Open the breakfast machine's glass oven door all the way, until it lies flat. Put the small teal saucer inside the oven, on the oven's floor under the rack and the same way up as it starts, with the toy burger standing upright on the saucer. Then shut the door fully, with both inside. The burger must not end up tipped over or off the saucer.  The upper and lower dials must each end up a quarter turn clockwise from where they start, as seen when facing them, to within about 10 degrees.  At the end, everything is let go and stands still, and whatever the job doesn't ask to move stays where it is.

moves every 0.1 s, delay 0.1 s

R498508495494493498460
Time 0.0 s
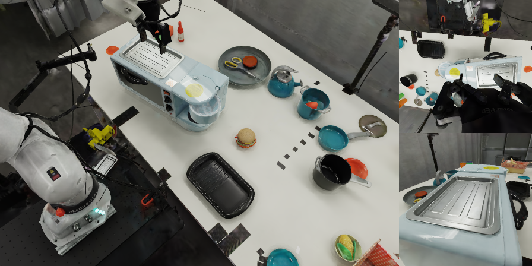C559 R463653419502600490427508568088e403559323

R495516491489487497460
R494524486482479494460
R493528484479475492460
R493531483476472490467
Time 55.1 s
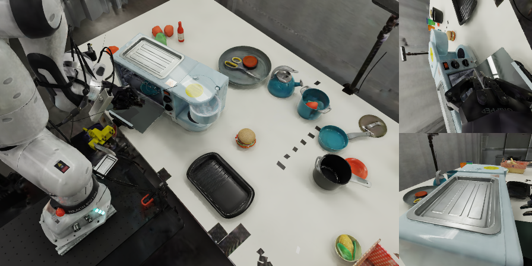C559 R446711410577564507437577486016e413565349

R552463445490551513540
R554463444491552514540
R554466443492552517540
R552468444494552519540
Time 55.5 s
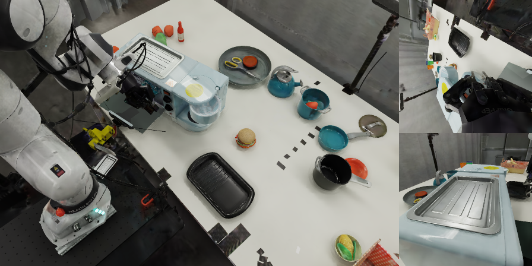C559 R461701393560572464429568517032e412562340

R552472446497551522540
R552474449500551523540
R554479453504551524534
R556483458506551524525
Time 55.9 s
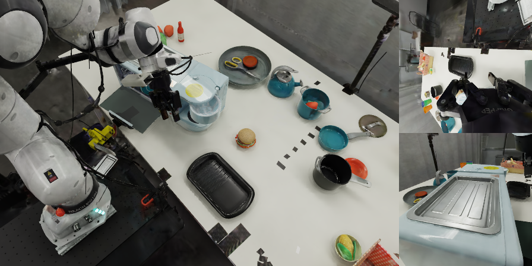C559 R478693377520579442437555554068e418562336

R561492467509551523516
R565499474512551523507
R571509484514550521500
R576515492515550520500
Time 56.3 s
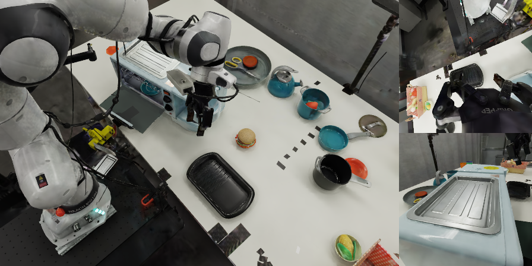C559 R497689364476586455467537587088e431565335

R579524503516548520500
R581530511517546519500
R579537520518544519500
R578541525519543519500
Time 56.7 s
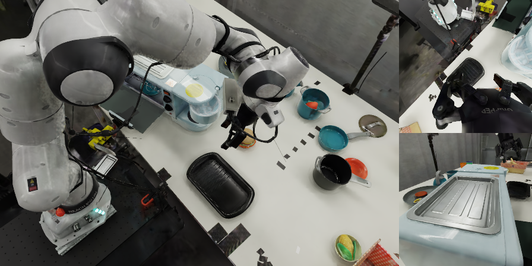C559 R519695360450586489511519598088e454576335

R571545531520541519500
R566547533521540519500
R556547534522537520500
R547545534523535520500
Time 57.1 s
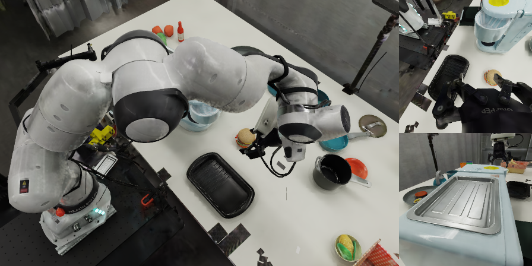C559 R538709366442576529550505586088e475596331

R536540531524531520500
R527535528524528519500
R519529524523524518500e521565475
R513524521523522517500e515558477
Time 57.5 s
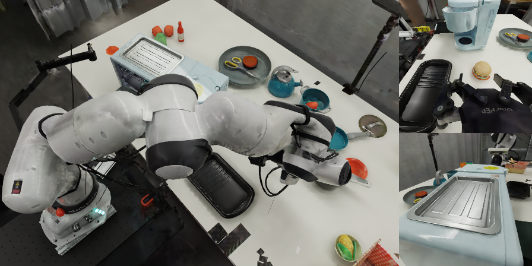C559 R547724374446557561575500566088e485616323

R510511516517515512500
R508500511512509508500
R508490508508504505500
R508484507506502503500
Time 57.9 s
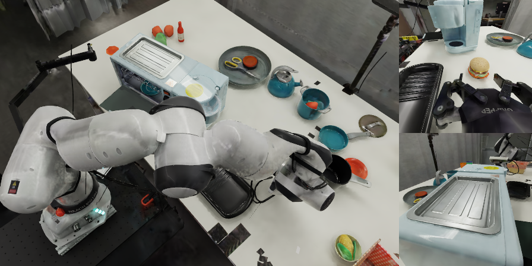C559 R548733377451543576584501554088e488627319

R507484506505501502500
R506486505505501502500
R504491503504501502500
R502496501503501502500
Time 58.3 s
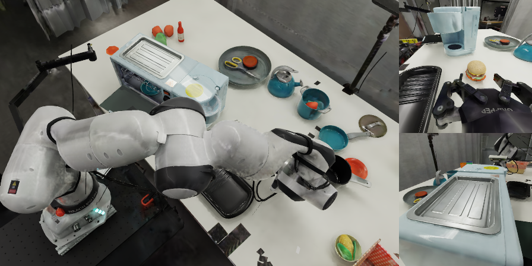C559 R550729378451541577584500554088e489628319

hold
hold
hold
hold
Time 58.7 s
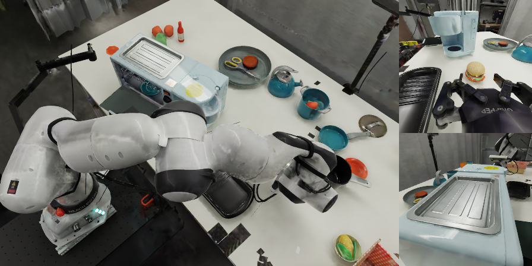C559 R550729378451538578585500553088e489629318

hold
hold
hold
hold
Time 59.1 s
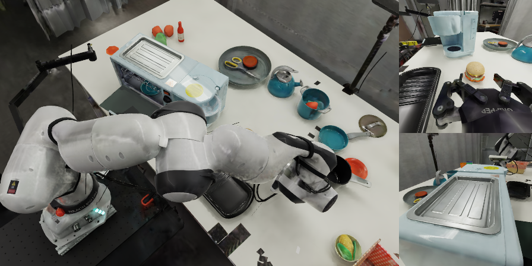C559 R550729378451538579585500553088e489629318

hold
R495503506
R491507513
R487511520
R484514524
R484517525
R485519525
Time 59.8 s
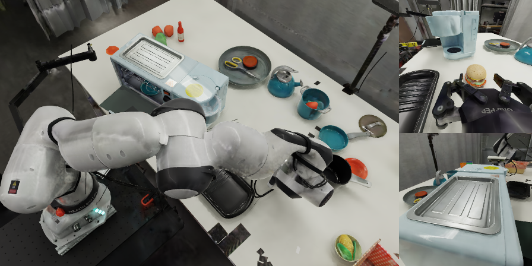C559 R547730383449537578584501554088e489629320

R485519523499502497500
R485518523499502497500
R489514515499501497500
R492510508499501497500
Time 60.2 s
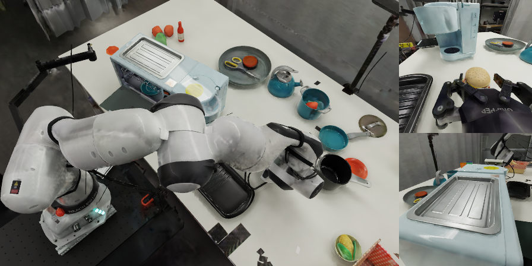C559 R543734391449536578584502554088e489629323

R496507502499501496500
R499506499499501496500
R499506499499501496500
R499505499499501496500
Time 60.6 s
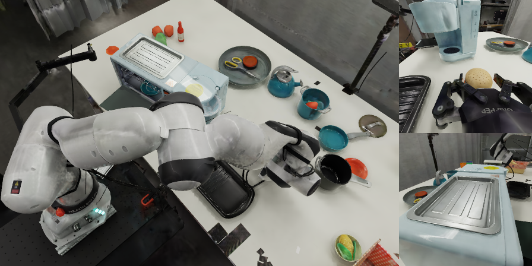C559 R542735392449537578584502554088e489629324

R498504499499501497500
R497501500
R498498500
R498497500
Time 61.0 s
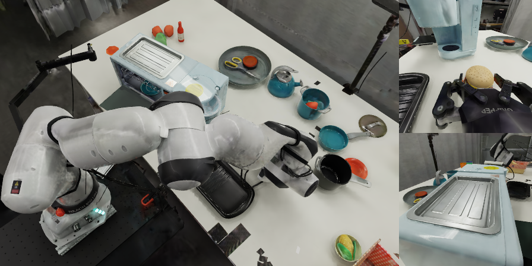C559 R542737392451538578585500553088e489629324

R499497500
hold
hold
hold
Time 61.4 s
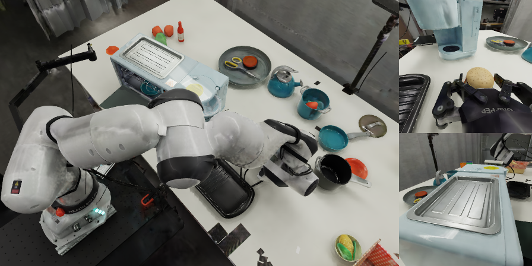C559 R542735392451539578585500553088e488627324

R501502500
R501502500
R501502500
R501502500
R501502500
R501502500
R501502500
R501502500
R501502500
R501502500
R501502500
R501501500500500500460
R502501500500500500460
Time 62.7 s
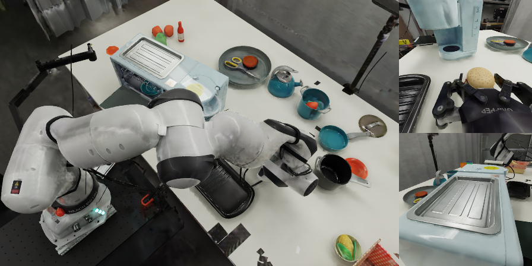C559 R542736392451539578585500553087e488627324

R502500500500500500460
R502500500500500500460
R502500500500500500460
R501500500500500500460
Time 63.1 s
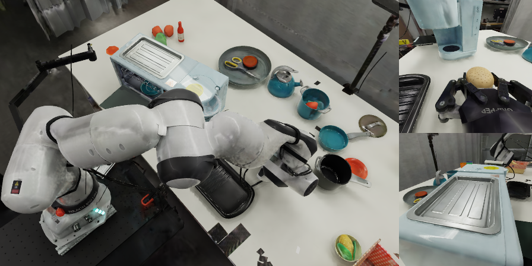C559 R542736392451539578585500553071e488627324

R501500500500500500460
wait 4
R499491500
R499482500
R489475492500494500490
R478468483500488500490
R461461470500478501490
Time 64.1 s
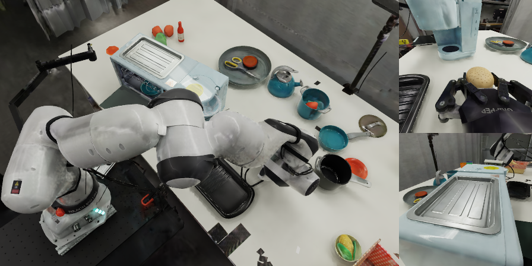C559 R542734392451539578584499554071e488626324

R449458459499470500490
R441452452499463500490
R438448450499459500490
R435443450499454500490
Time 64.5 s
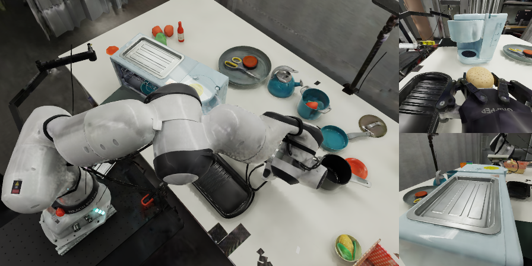C559 R530724382431538562566499575071e487621325

R435440450499451500490
R435439452499447499490
R435438453499445499490
R435440457499443500490
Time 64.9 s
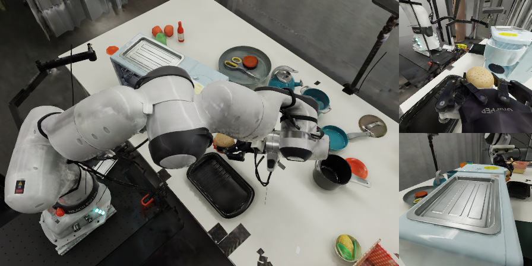C559 R513710369410539522524499597071e483612331

R435441460499442500490
R437446463499441501490
R438450464500440501490
R440456467500440501490
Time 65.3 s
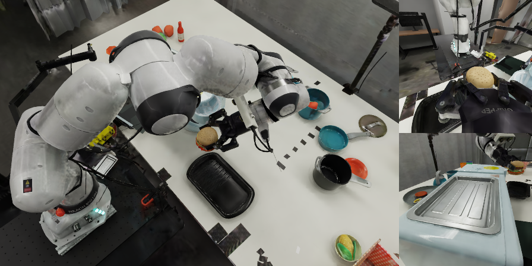C559 R498697362413539470467500594071e474599342

R442461469500440500490
R447470473500440499490
R451477475501439498490
R455484479501438498490
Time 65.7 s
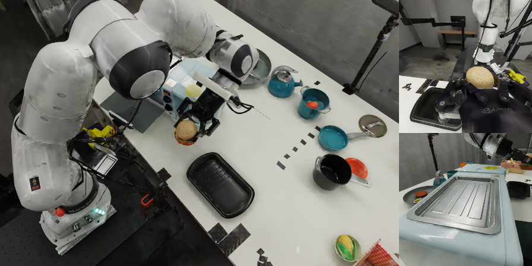C559 R483688360443537427420499561071e459585349

R459489482501438498490
R463494488501438498490
R467498492501438498490
R472502499500438498490
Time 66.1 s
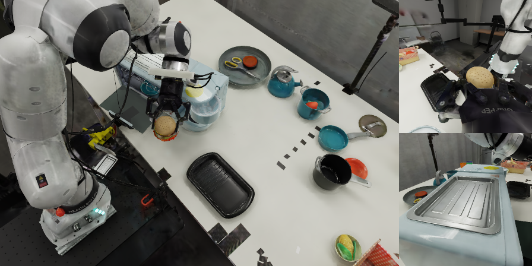C559 R469687362494539408400498506071e441574352

R476505505500437498490
R479510513500437498490
R481513519500437498490
R482516527500438498490
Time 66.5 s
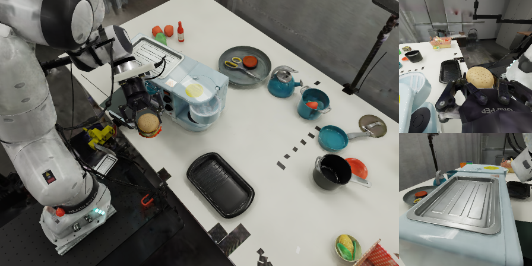C559 R458692369547540421414499449071e425568352

R483519533499438498490
R484522541499439498490
R483525546500440498490
R480529552500441498490
